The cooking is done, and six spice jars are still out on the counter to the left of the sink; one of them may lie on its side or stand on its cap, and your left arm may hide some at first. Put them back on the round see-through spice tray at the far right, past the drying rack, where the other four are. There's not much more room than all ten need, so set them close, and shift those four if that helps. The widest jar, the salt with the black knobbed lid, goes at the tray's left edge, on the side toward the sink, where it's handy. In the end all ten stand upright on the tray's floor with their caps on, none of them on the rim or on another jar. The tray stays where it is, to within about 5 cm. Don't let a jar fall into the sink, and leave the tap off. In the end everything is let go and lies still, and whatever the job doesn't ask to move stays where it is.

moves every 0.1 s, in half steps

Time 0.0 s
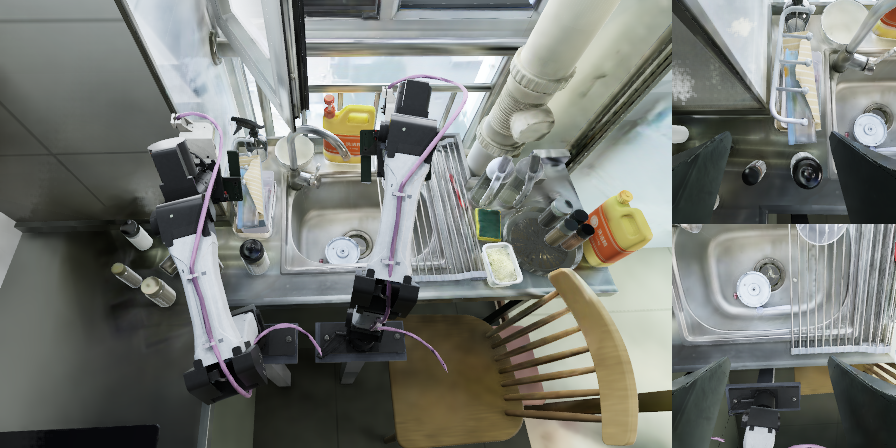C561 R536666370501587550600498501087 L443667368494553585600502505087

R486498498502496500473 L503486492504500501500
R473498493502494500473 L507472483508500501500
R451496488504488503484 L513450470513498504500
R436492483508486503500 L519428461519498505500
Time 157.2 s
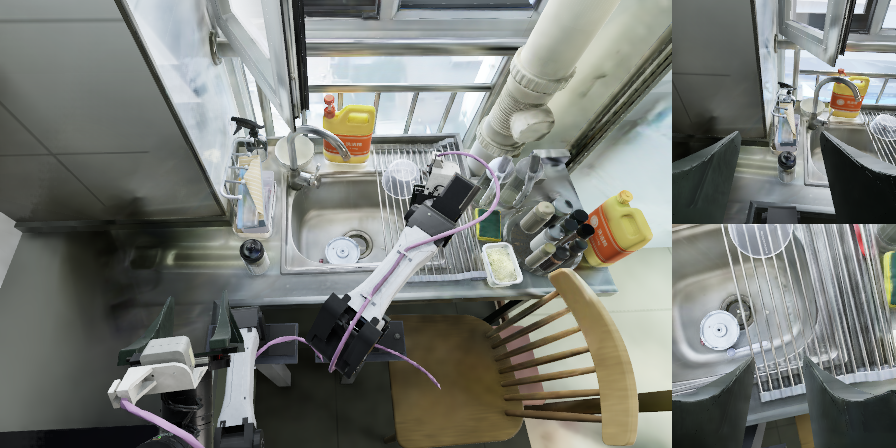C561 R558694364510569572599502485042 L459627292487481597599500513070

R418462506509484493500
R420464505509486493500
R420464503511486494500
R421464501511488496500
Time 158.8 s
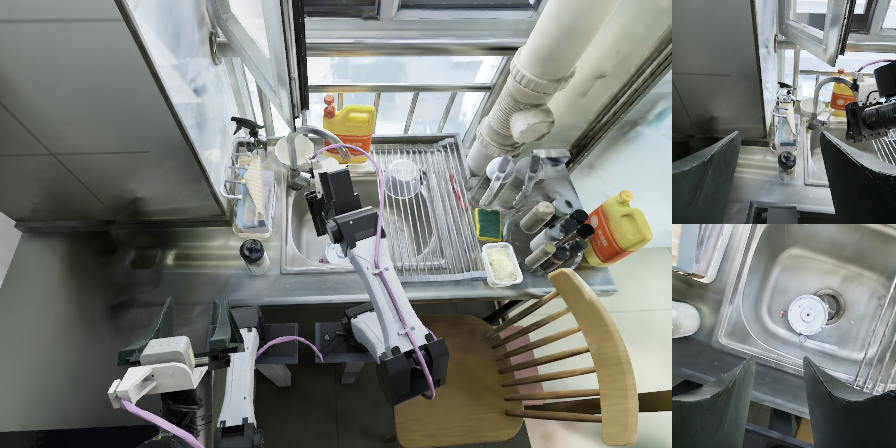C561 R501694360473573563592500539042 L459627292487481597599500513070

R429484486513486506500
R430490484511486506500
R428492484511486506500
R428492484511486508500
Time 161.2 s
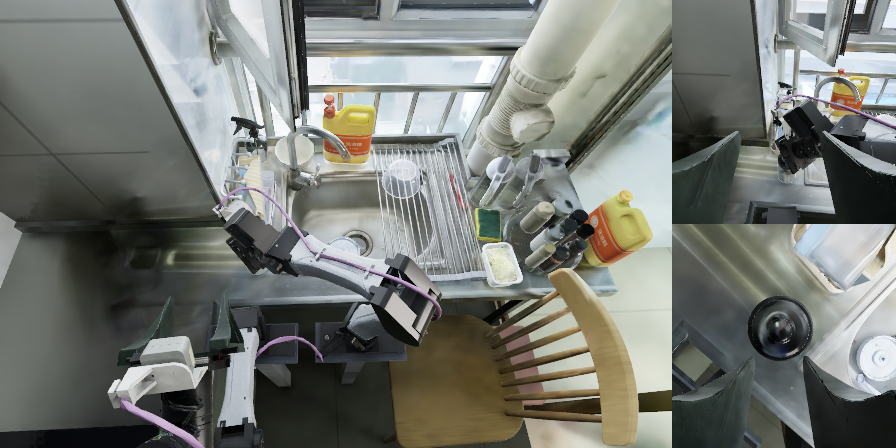C561 R458714346454576546569499572042 L459627292487481597599500513070

R489468506510504514500
R488468508510504514500
R488468508510504514500
R493472505508502512500
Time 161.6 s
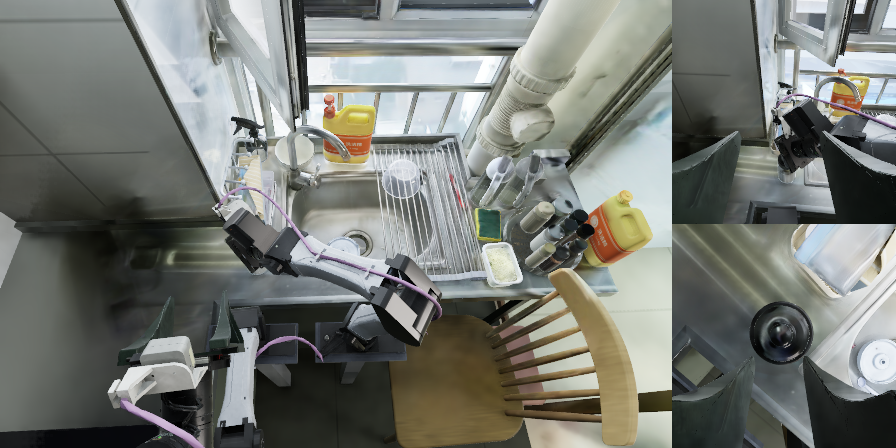C561 R457712346452574548570499571042 L459627292487481597599500513070

R495476503505502509500
R498484502503500505500
R498492500
R498494500
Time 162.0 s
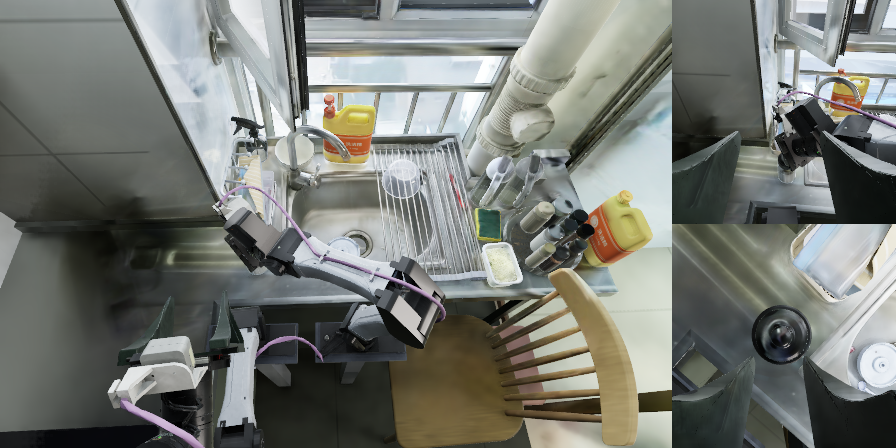C561 R457710347451572549570500571042 L459627292487481597599500513070

R498496500
R498496502
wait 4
R495508505500500500540
R492516511500500502540
R492532513500500500527
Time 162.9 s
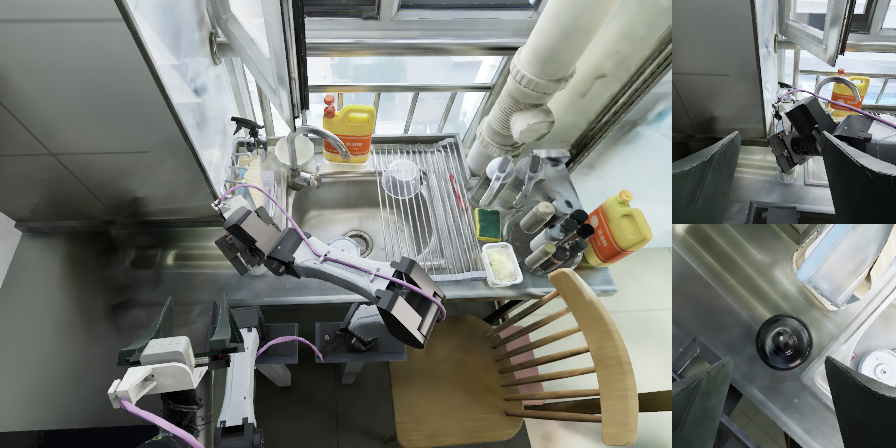C561 R455709348448568551570501571083 L459627292487481597599500513070

R496552510497500493505
R503562505493498491500
R508550503493498491500
R508542503495500493500
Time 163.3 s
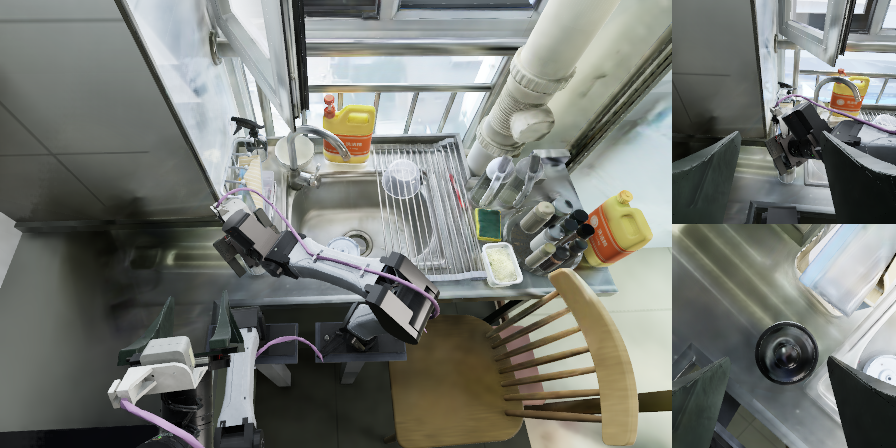C561 R453713349448568551570501571086 L459627292487481597599500513070

R505540505495500493500
R508544503495500493500
R508546503493500491500
R510544504495500493500
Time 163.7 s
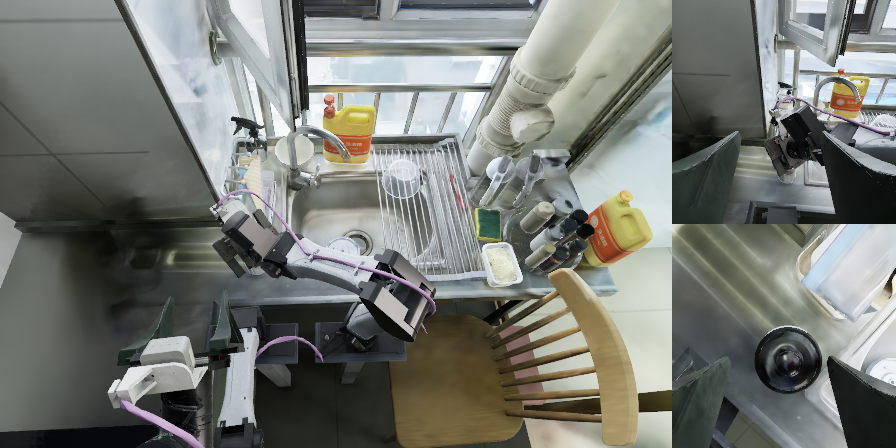C561 R452716349448568551570501571086 L459627292487481597599500513070

R507544505495500493500
R511538504495500493500
R514534502493500491500
R514528502495500493500
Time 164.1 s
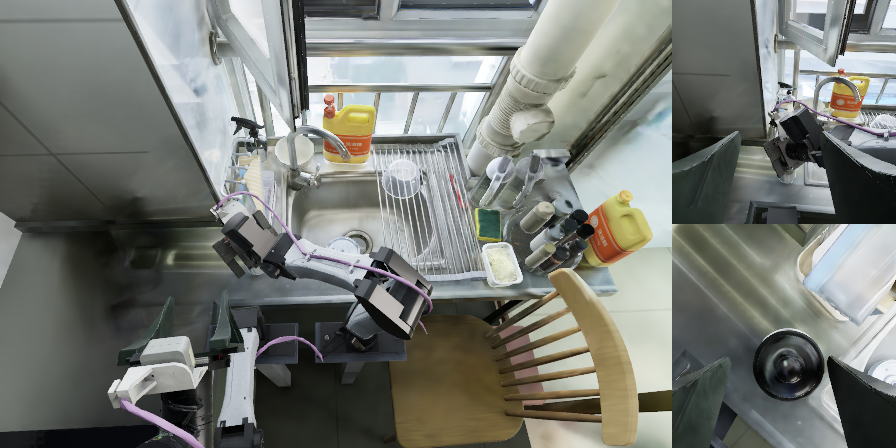C561 R452718350448568551570501571086 L459627292487481597599500513070

R512526502495500493500
R512526502495500493500
R512526502495500493500
R510522500495498495500
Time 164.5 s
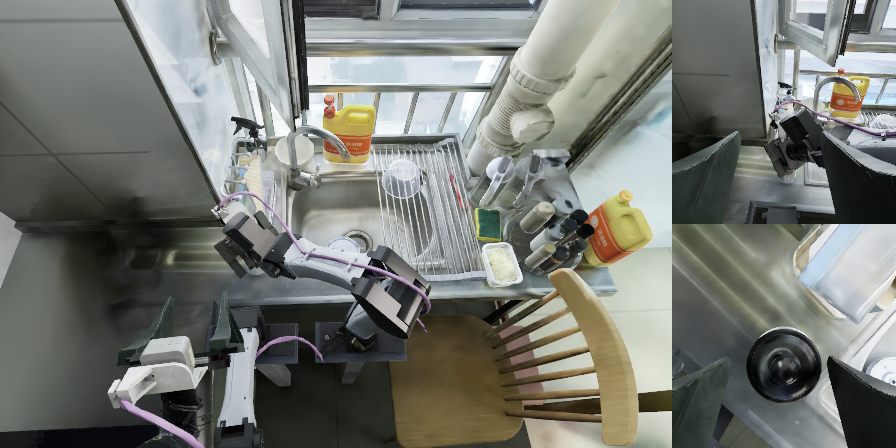C561 R453720350450570550571500571086 L459627292487481597599500513070

R505514497
R500506498
hold
hold
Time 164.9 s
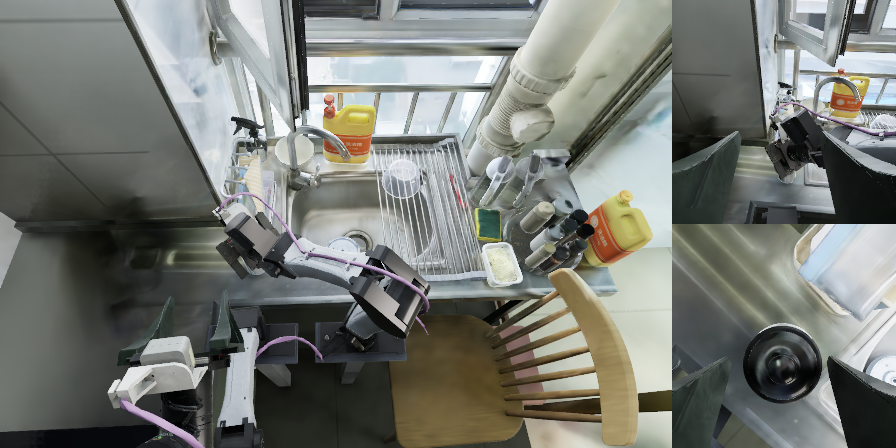C561 R453721350450571549570500572086 L459627292487481597599500513070

hold
hold
R502500500500502500460
R502500500500502500460
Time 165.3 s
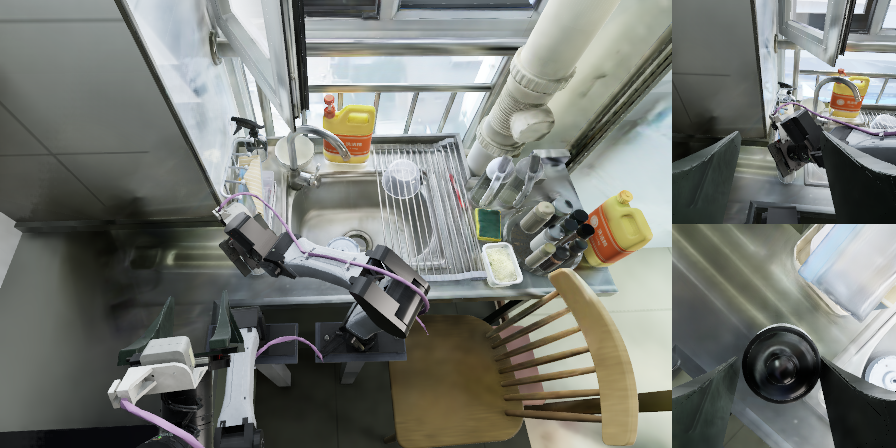C561 R453721350450571549570500572066 L459627292487481597599500513070

R500500500500500500460
R498500498500500500460
R498500498500500500460
R500500498500500500460
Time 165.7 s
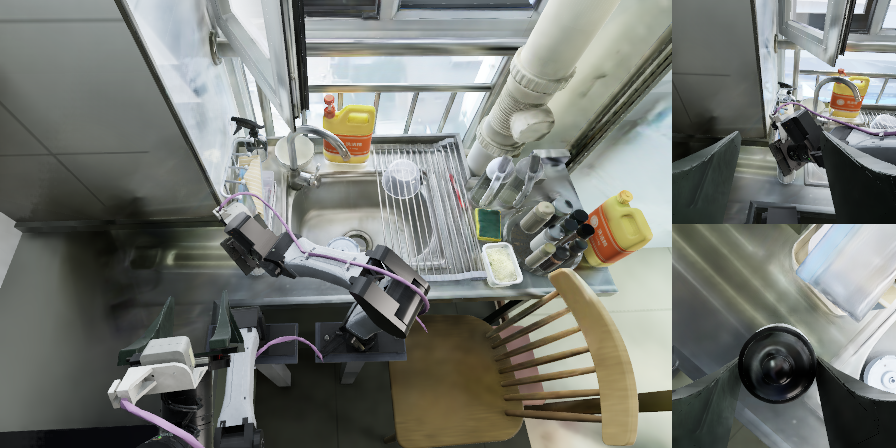C561 R453721350450571549570500571062 L459627292487481597599500513070

R489480502503500507490
R481460507506500511490
R483440507506500511490
R483420507506500511490
R488402502506500511490
R486386502510500516490
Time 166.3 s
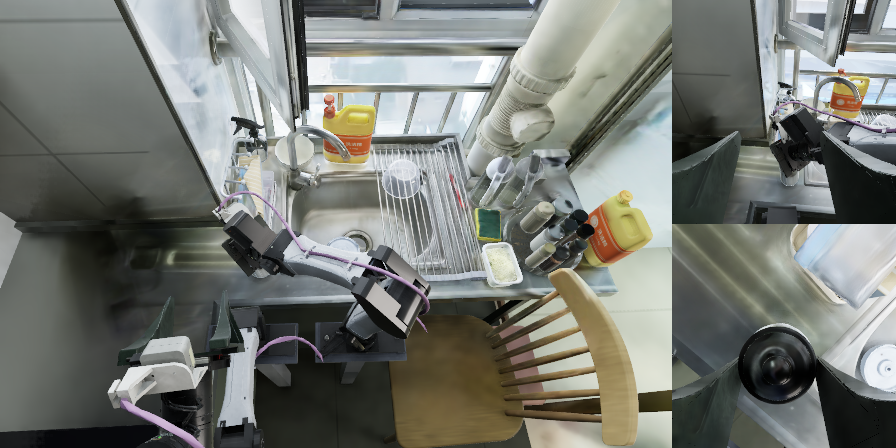C561 R456720349454576546570499572062 L459627292487481597599500513070

R492376499510500516490
R499376494508502513490
R492396499510502516490
R481414505511502518490
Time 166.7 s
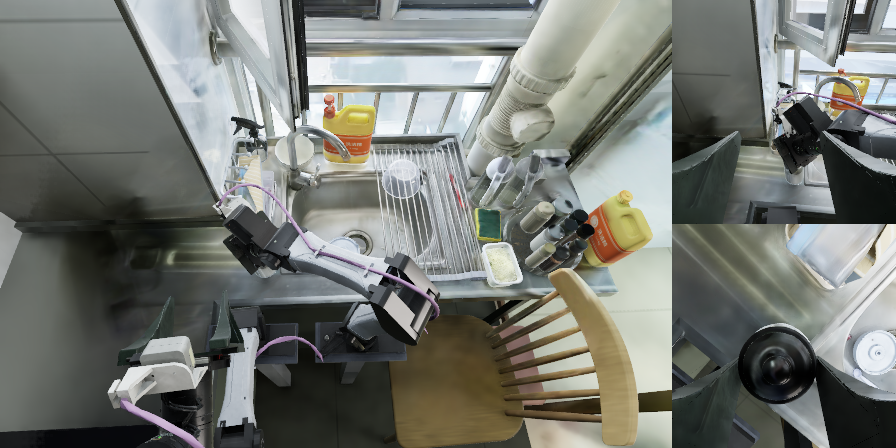C561 R459713347456578545570498571062 L459627292487481597599500513070

R476428508513500518490
R478432509511500518490
R478432509511500518490
R478432509511500518490
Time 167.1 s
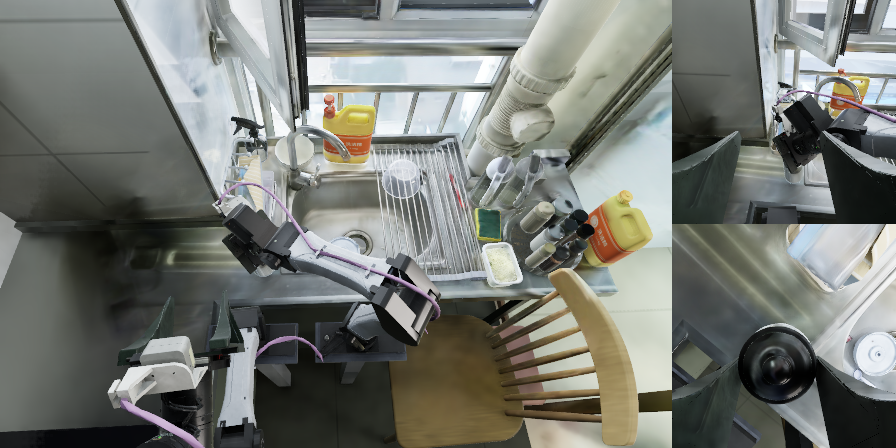C561 R458710347454576546570499571062 L459627292487481597599500513070

R480438509511500516490
R487458506509500510490
R495484503
hold
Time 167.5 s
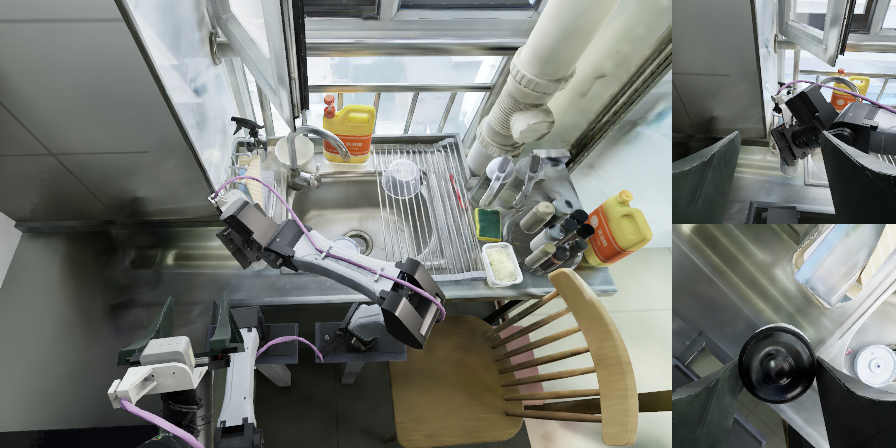C561 R456704347449571548570501572062 L459627292487481597599500513070

R501502504
R501502504
hold
hold
